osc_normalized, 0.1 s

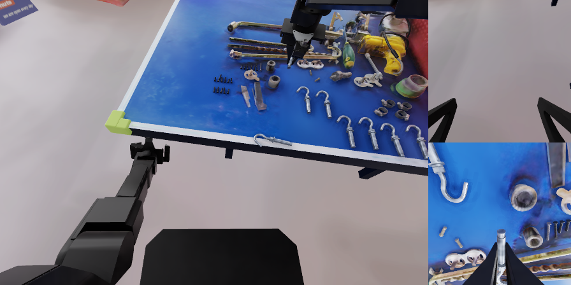R 694 -194 53, 0 0 -100, 32 95 0, 9. L 606 282 -289, 83 11 -55, 1 -98 -18, 99. Base. Camera 219 25 407, 50 0 -87, 0 -100 0

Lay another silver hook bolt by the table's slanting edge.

[-0.004, -0.006, -0.004, -0.004, 0.002, -0.002, 1.00, 0.000, 0.000, 0.000, 0.000, 0.000, 0.000, -0.98, 0.000, 0.000, 0.000]
